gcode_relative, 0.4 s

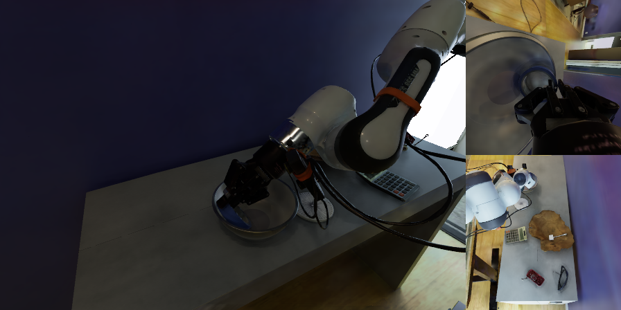R 459 597 86, 6 81 -59, 8 58 81, 22. Camera 138 763 436, 74 -43 -53, -51 -86 -2

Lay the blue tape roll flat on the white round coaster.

G91 G1 X0.2 Y-0.2 Z-0.2 A-0.1 B-0.3 C-0.2 S0.0
